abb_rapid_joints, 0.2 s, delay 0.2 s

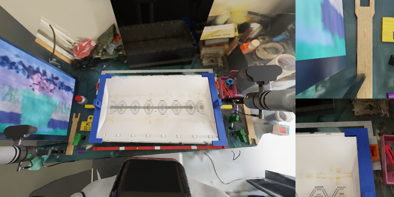R joints 21 61 -88 -115 -108 -95 217, 338 -334 202, 33 0 -94, -1 -100 0, 28. L joints 27 -65 74 102 105 89 -172, 100 498 104, -1 1 -100, 1 -100 -1, 56. Camera 146 -4 750, 35 6 -94, 2 -100 -6
T_ROB_R: MoveAbsJ [21.1,61.0,-88.1,-115.1,-108.3,-94.9,216.7], vmax, fine, tool0;
T_ROB_R: g_MoveTo 27.9;
T_ROB_L: MoveAbsJ [27.2,-64.5,73.8,101.7,105.2,89.5,-172.1], vmax, fine, tool0;
T_ROB_L: g_MoveTo 55.5;

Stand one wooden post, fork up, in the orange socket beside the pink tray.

T_ROB_R: g_MoveTo 27.5;
T_ROB_L: MoveAbsJ [23.3,-72.7,82.5,94.5,114.4,81.9,-169.1], vmax, fine, tool0;
T_ROB_L: g_MoveTo 55.7;
